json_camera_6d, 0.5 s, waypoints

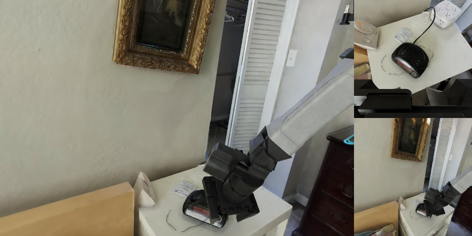R 129 271 576, -17 62 77, 97 0 22, 74. Camera 506, 6 -94 -33
{"arm": {"position": [0.129, 0.271, 0.576], "rotation": [-0.141, -0.786, 0.602, 0.975, -0.004, 0.223], "gripper": 0.074}}

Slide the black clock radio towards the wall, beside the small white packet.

{"arm": {"position": [0.123, 0.310, 0.619], "rotation": [-0.153, -0.773, 0.616, 0.979, -0.035, 0.199], "gripper": 0.073}}
